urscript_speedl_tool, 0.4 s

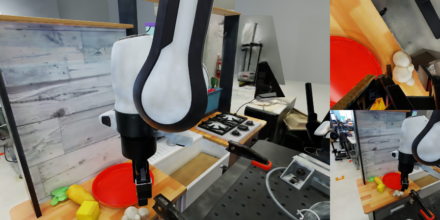R -54 338 356, 0 100 0, 22 0 -98, 44. Camera 416, 0 34 94, 100 0 0

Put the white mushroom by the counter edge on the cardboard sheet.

speedl(in_tool([0.001, 0.004, 0.064, 0.00, 0.00, -0.08]), a=5)
rq_move(125)
